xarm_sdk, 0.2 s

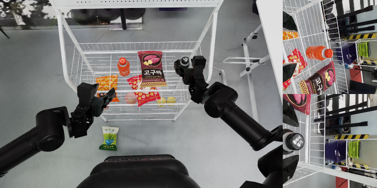R 607 -251 120, 87 1 -49, 1 -100 1, 65. L 455 141 167, 78 -23 -59, -28 -96 0, 65. Camera 161 -9 915, 32 -1 -95, -3 -100 0
right.set_servo_cartesian([607.3, -251.3, 119.9, 179.3, -60.4, 1.3])
right.set_gripper_position(569)
left.set_servo_cartesian([454.8, 141.2, 166.6, 179.8, -53.9, -16.0])
left.set_gripper_position(572)

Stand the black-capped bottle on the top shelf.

right.set_servo_cartesian([582.7, -251.7, 128.3, 179.2, -60.3, 1.4])
left.set_servo_cartesian([454.9, 141.3, 166.6, 179.8, -53.9, -16.1])
left.set_gripper_position(574)
